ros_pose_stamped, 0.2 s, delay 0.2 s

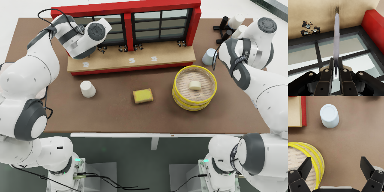R 462 -439 205, 27 2 -96, 7 -100 0, 88. L 596 266 202, 55 30 -78, -10 95 29, 11. Camera -175 -22 1135, 42 1 -91, 0 -100 -1
right_pose: {position: {x: 0.4617, y: -0.4392, z: 0.2053}, orientation: {x: -0.990, y: -0.035, z: -0.138, w: 0.006}}
right_gripper: {position: 0.0876}
left_pose: {position: {x: 0.5957, y: 0.2664, z: 0.2021}, orientation: {x: -0.005, y: 0.944, z: 0.155, w: 0.292}}
left_gripper: {position: 0.0106}

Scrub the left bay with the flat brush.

right_pose: {position: {x: 0.4617, y: -0.4391, z: 0.2053}, orientation: {x: -0.990, y: -0.034, z: -0.138, w: 0.006}}
left_pose: {position: {x: 0.5721, y: 0.3284, z: 0.1885}, orientation: {x: -0.001, y: 0.948, z: 0.162, w: 0.273}}
left_gripper: {position: 0.0000}
